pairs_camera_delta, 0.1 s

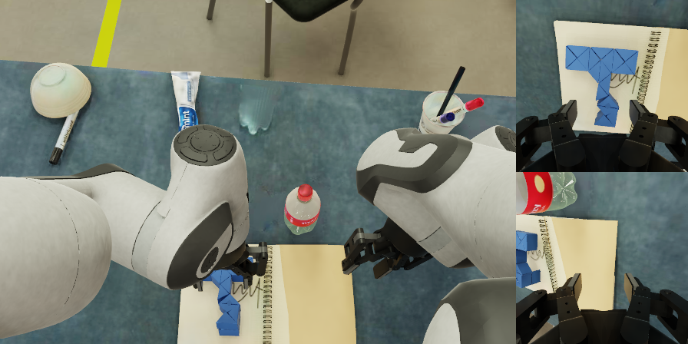R 168 149 954, -42 54 73, 91 18 38, 50. L -54 165 927, 1 60 80, 100 -5 2, 60. Camera 1008, 0 -41 -91

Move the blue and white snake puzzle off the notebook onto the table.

R: position x=+1 y=-2 z=+4 rotation rx=-0.6 ry=+0.2 rz=+0.0 grip=+1 | L: position x=+3 y=-1 z=+8 rotation rx=+0.5 ry=-0.4 rz=-0.4 grip=-1
